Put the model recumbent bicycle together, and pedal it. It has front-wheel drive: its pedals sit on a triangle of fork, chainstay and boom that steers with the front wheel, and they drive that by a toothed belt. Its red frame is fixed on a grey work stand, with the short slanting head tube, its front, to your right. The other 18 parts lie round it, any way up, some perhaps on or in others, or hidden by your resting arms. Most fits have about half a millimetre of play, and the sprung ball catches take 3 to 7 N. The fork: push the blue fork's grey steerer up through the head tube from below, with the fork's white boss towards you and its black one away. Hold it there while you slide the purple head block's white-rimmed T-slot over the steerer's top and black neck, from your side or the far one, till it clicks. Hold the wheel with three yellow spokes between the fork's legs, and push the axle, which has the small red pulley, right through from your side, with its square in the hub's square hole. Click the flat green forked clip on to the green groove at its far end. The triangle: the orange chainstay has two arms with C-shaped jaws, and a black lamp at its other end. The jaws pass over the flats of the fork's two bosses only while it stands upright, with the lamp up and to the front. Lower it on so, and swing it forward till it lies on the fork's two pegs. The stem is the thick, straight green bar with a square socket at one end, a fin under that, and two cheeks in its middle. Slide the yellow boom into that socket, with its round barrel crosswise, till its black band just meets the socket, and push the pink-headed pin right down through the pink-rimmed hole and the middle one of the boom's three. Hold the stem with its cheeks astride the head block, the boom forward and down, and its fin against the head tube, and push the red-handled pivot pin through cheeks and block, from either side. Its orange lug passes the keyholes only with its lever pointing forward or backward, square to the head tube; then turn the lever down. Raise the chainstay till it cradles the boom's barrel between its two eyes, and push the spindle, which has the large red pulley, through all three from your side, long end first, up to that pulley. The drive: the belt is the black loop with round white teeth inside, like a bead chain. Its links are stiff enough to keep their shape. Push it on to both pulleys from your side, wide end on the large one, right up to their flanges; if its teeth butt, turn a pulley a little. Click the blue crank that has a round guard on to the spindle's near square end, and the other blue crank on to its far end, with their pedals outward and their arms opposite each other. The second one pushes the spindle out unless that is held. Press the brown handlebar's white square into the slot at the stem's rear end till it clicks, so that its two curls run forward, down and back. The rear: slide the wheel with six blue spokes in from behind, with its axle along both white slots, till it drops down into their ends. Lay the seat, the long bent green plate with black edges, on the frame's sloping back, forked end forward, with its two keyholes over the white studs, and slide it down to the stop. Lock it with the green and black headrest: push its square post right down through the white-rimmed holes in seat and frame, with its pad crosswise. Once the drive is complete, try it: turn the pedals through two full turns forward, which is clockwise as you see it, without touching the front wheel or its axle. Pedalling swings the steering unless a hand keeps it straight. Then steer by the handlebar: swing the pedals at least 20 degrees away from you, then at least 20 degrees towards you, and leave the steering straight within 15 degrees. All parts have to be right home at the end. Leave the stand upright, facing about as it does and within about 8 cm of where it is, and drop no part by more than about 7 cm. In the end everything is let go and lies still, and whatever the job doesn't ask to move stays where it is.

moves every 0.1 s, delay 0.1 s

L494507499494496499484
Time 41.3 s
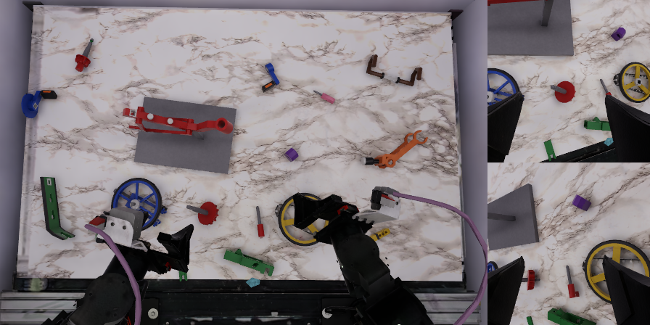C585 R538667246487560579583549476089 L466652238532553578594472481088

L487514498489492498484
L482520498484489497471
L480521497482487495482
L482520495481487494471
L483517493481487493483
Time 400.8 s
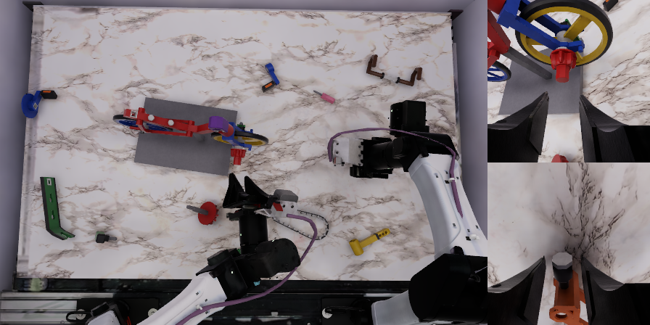C585 R578707268474596501504500600040 L500679259496523597587549492030

hold
hold
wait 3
R501499500500500499460
R501499500500500499460
R501499500500501499473
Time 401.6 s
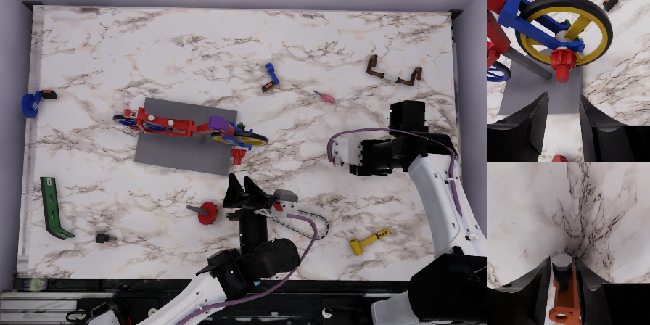C585 R578707268474596501503500600019 L500679259496523597587549492030

R501499501500501499482
R501499500500500499482
R501499500500500499482
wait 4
R501484500 L496495500495505497500
R501469500 L493490500491510495500
R498464510506505498490 L489486502488514490500
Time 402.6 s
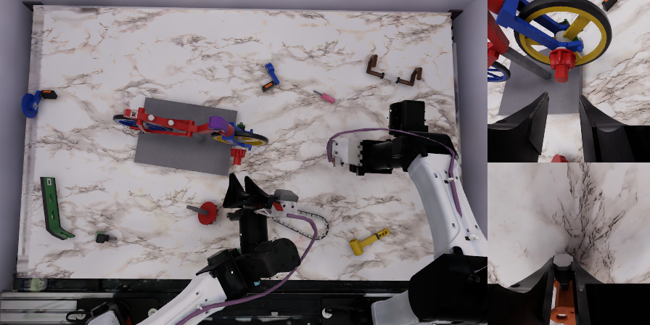C585 R579705269474597500503501600019 L500680259499526596586549488030

R495466519512508496490 L485479503488515485500
R491469523517512495490 L485483502488516482500
R490466531522514494490 L488491501488517482500
R490463535525517495490 L490498501488517482500
R490463536526518497490 L492499502489516481500
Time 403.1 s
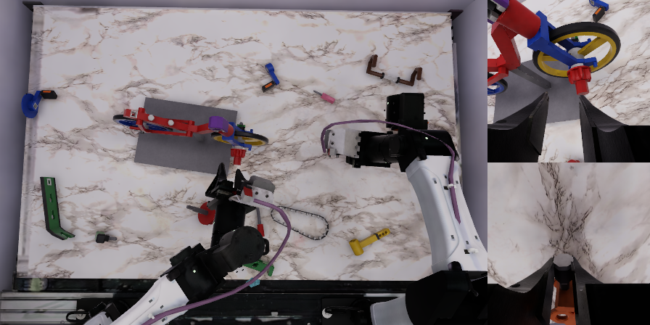C585 R575697276481597515511487599019 L494670264518534592591529472030

R489463534525519499490 L493498503489515479500
R488462534526519501490 L494497502490515477500
R487460533526519503490 L494498502489514476500
R486457532527519504490 L494499500488513475500
R484454531528519506490 L496500500487511475500
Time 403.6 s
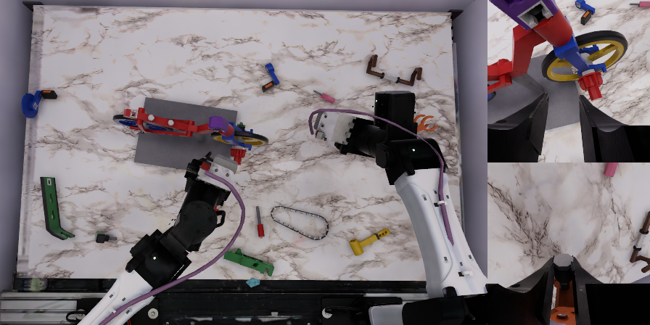C585 R569689285487591538528466590019 L487669270535539585592503461030

R483453530528519507490 L496502498486510475500
R482451528529518510490 L496505496485509476500
R482449528529518511490 L495508494483508477500
R481448526529517513490 L500507491487507483500
R480445525529517514490 L504507488490506489500
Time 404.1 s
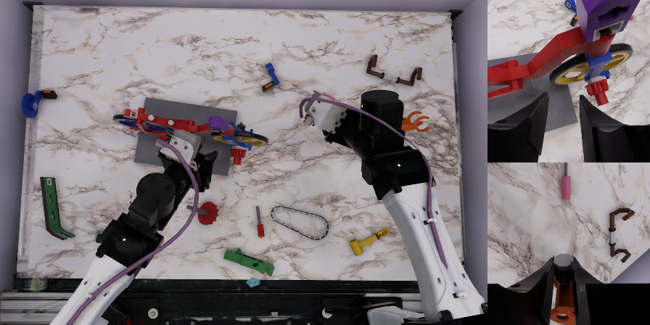C585 R561679292489580560545450574019 L482670274547541578588474460030

R479445522529516516490 L508506487494506493500
R479444520528516517490 L507506488496505496500
R480443518528515519490 L505505490497504497500
R479441517528515520490 L504505491497503498500
R480441514528514522490 L502505492498502498500
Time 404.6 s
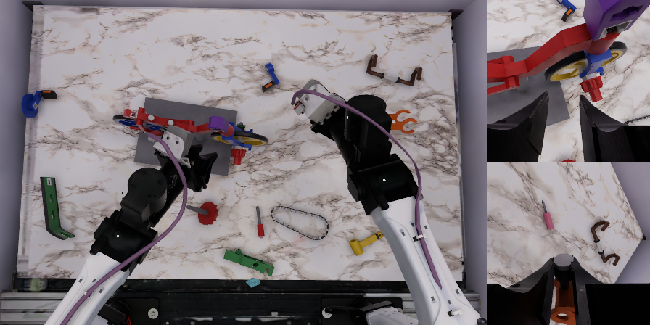C585 R551669297489564576562444556019 L483671272552542574585469458030

R479440512528514523490 L501503494
R479440509527513524490 L500500497
R480439508527513525490 L501494500
R480439506526512526490 L501492501
R482439504526511527490 L501492502
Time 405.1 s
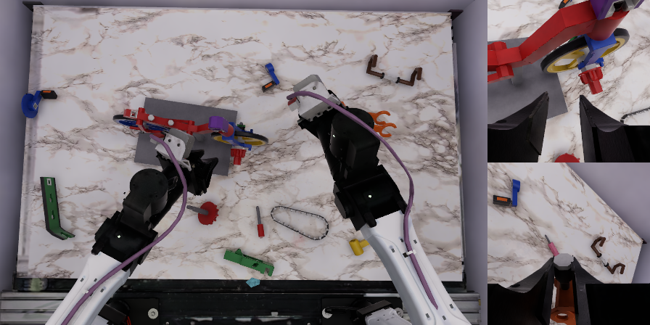C585 R542660298487548587576449539019 L483673271553544572585467458030

R482440502525510527490 L501493502
R483440500525510528490 L500495502
R483440498524509529490 L500497502
R484440496524509530490 L500498501
R486440495523508531490 L500498501
